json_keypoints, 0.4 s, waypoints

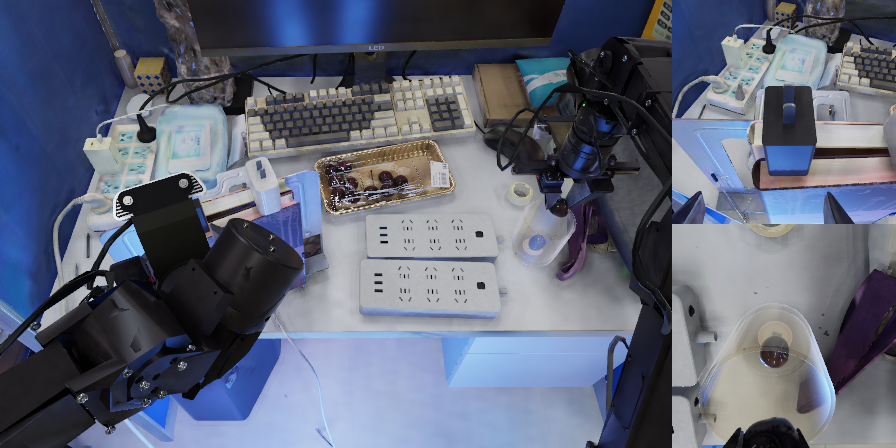R 390 -410 122, -2 -1 -100, -20 -98 1, 26. L 318 96 281, 86 19 -46, 21 -98 -1, 58. Camera 12 -10 718, 56 -10 -82, -19 -98 -1
{"right": {"points": [392.7, -409.0, 241.8, 395.0, -387.9, 121.5, 385.8, -432.7, 122.2]}, "left": {"points": [214.0, 73.6, 336.5, 325.9, 58.4, 280.3, 309.6, 134.5, 281.1]}}

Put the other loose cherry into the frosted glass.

{"right": {"points": [393.3, -409.3, 239.7, 395.0, -387.4, 119.7, 386.2, -431.0, 119.8]}, "left": {"points": [226.2, 63.9, 340.7, 337.7, 50.3, 283.3, 320.7, 126.0, 285.0]}}
